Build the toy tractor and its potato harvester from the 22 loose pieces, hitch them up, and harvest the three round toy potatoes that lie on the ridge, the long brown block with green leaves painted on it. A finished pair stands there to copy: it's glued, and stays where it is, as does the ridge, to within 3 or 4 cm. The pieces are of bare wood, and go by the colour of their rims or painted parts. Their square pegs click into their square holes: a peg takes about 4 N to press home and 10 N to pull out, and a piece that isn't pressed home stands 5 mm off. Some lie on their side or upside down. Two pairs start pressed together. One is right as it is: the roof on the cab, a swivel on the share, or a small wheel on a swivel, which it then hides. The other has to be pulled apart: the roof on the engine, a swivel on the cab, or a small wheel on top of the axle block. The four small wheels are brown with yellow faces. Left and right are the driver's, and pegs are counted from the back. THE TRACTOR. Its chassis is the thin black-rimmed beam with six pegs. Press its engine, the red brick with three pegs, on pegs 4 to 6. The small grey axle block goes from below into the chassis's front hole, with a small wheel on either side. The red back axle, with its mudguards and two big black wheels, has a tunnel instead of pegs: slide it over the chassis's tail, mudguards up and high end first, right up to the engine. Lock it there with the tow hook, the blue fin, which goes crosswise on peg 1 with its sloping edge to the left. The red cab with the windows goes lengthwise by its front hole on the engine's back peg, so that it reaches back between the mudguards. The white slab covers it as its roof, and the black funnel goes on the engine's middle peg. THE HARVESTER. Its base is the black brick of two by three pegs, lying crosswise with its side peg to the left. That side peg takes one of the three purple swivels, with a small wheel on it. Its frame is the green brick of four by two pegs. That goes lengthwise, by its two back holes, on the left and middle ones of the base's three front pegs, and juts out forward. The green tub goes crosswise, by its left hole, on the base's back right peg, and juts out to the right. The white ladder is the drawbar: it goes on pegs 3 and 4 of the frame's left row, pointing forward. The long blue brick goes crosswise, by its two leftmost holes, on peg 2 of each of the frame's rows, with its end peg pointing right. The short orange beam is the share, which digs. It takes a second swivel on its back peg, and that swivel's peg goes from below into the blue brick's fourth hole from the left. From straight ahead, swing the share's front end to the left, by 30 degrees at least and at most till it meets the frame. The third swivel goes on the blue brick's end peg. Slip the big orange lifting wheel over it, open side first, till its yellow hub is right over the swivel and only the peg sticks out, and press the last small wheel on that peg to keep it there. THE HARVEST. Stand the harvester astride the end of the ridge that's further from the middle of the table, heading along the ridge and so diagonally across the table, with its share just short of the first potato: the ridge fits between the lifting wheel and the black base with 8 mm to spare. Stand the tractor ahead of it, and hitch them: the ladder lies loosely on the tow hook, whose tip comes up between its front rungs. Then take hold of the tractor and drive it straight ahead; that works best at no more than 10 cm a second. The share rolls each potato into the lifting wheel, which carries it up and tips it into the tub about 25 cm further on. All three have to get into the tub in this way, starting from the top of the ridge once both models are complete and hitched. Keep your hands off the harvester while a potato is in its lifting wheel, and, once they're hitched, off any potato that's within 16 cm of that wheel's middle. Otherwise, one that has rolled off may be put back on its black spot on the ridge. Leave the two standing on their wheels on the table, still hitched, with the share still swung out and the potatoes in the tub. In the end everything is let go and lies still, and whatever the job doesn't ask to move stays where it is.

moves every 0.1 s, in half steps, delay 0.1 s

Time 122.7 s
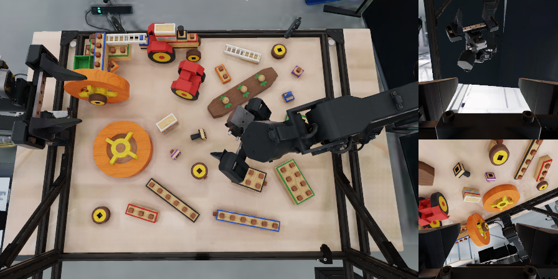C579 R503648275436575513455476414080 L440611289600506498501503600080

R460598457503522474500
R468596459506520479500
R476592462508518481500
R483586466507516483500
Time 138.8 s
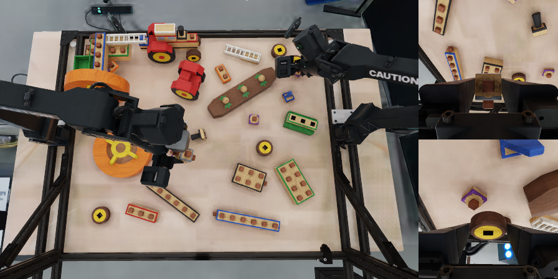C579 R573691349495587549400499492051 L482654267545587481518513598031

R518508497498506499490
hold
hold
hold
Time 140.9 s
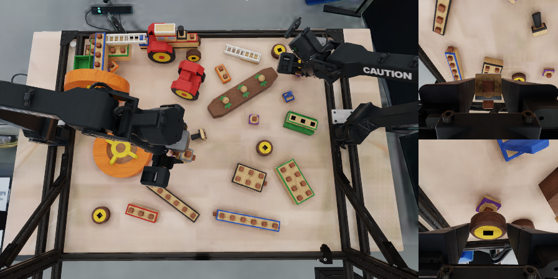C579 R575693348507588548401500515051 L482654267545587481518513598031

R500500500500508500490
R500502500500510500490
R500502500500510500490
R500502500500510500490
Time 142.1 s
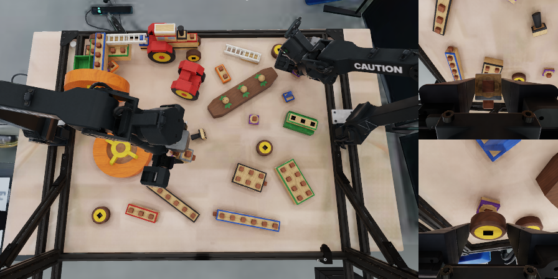C579 R575693348515588546405500532051 L482654267545587481518513598031

R500500500500510500490
R500502500500510500490
R500500500500508500490
R500502500500508500490
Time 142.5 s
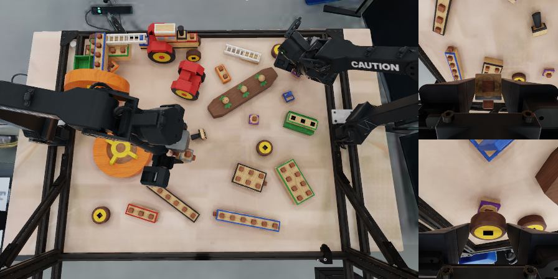C579 R575694348518588545408500538051 L482654267545587481518513598031

R500500500500510500490
R500500500500510500490
R500500500500510500490
R499502502500508500490
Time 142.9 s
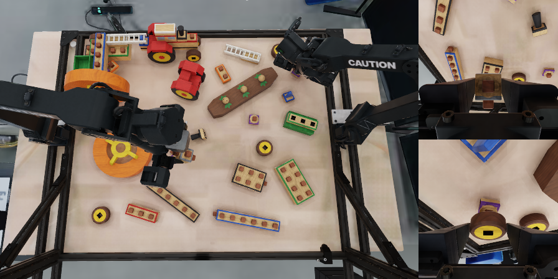C579 R575694347521588543410500543051 L482654267545587481518513598031

R500500500500508500490
R500500500500510500490
R500502500500510500490
R500502500500510500490
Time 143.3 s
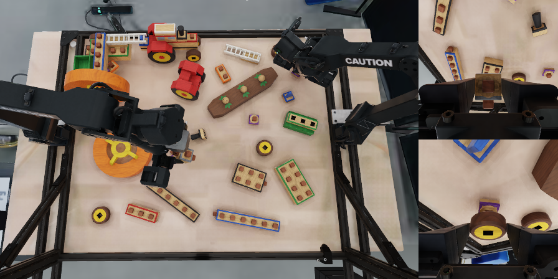C579 R575694347523588542413500548051 L482654267545587481518513598031

R498500499500508500490
R500500500500508500490
R500502500500508500490
R500500500500508500490
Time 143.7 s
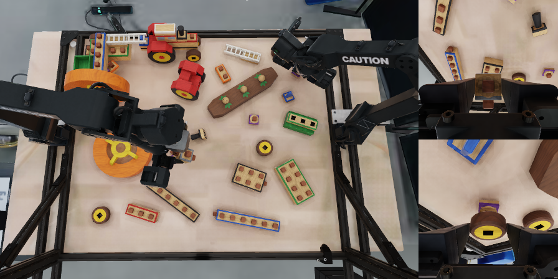C579 R575694347525588541415500553051 L482654267545587481518513598031

R500504500
R500508500
R500510500
R500506500
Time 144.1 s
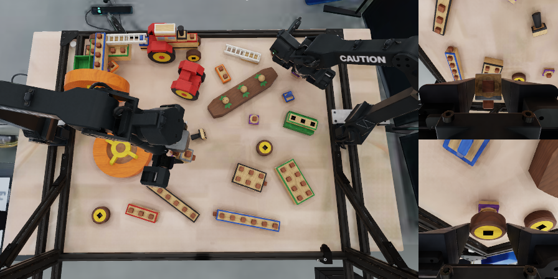C579 R575695347526588540417500556051 L482654267545587481518513598031

R501504498
hold
hold
hold
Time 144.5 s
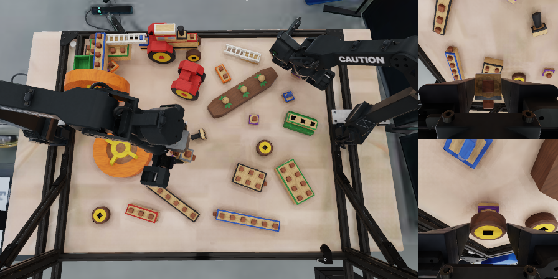C579 R575696347527588540417500555051 L482654267545587481518513598031

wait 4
R502504501
R500506500
R498506499
R500506500
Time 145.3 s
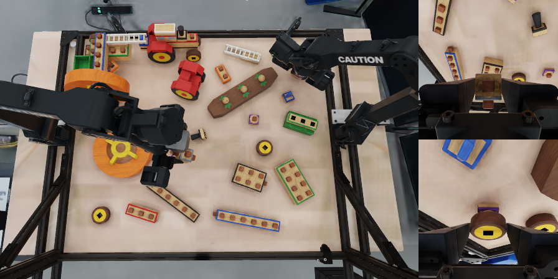C579 R575696347527588540417500556051 L482654267545587481518513598031

R500508500498500499490
R500506500
R501508498
R499510498
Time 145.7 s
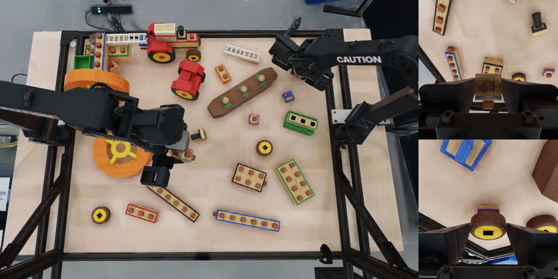C579 R575697347527588540417500556051 L482654267545587481518513598031

R501508496
R501506496
R501506496
R501504496
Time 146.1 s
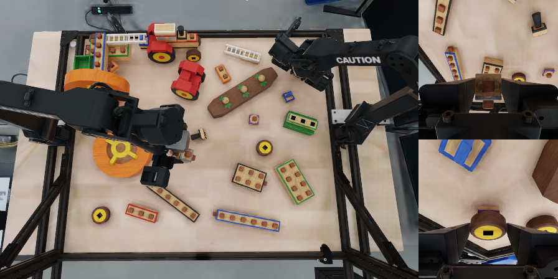C579 R575698347527587541417500556051 L482654267545587481518513598031

R503504497
R501504498
R501504498
R501504498
R501504496
R500498500
R498492501502500501490
R498494501
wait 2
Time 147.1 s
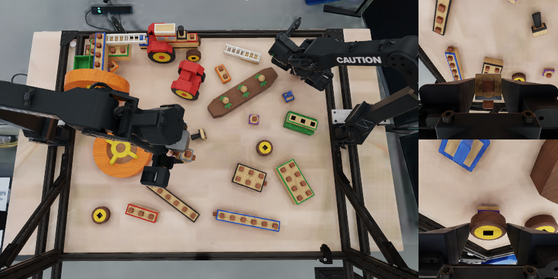C579 R575697347527587540417500556051 L482654267545587481518513598031

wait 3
R500502500
R500506500
R500504500500500500521
R500502500500500500521
R500500500500500500518
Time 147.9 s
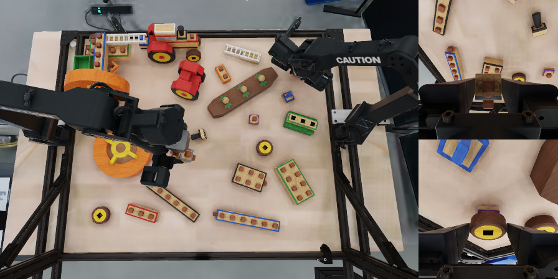C579 R575697347526587541417499556060 L482654267545587481518513598031

hold
hold
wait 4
R489472486
R480444475
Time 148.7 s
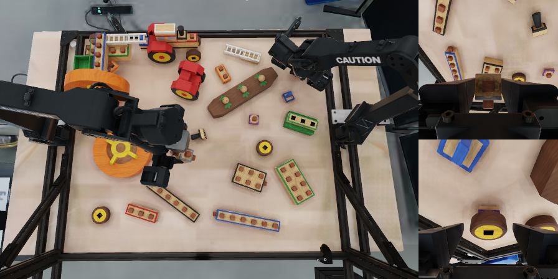C579 R574697347526587541417499556070 L482654267545587481518513598031

R464422473501500504500
R457414477502500509500
R448408478504500514500
R447410476504500514500
